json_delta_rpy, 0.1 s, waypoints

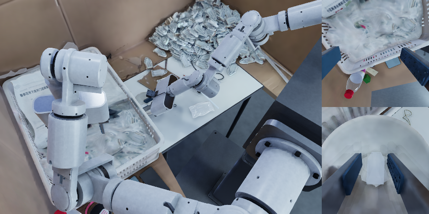R 519 80 30, 55 29 -79, 48 -88 1, 38. L 463 387 317, 9 0 -100, -64 -76 -6, 93. Camera 83 498 985, 34 -41 -85, -77 -64 0

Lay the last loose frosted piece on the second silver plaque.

{"right": {"position": {"x": -1.4, "y": -3.5, "z": -6.8}, "rotation": {"roll": 0.0, "pitch": 0.0, "yaw": -3.7}, "grip": 0.41}, "left": {"position": {"x": 0.0, "y": 3.1, "z": -0.2}, "rotation": {"roll": -0.1, "pitch": -0.4, "yaw": -0.5}, "grip": 1.00}}
